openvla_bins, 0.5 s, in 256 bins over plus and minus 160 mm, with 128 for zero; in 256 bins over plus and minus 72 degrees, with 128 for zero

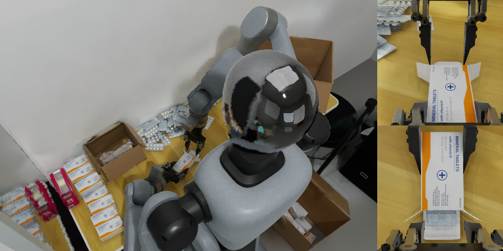R 15 116 1363, -12 70 71, -81 -48 34, 46. L -25 173 1341, 50 -25 83, 81 47 -35, 52. Camera 1216, 0 -59 -81

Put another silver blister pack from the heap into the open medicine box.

147 89 148 128 126 126 116 128 128 128 128 128 128 120
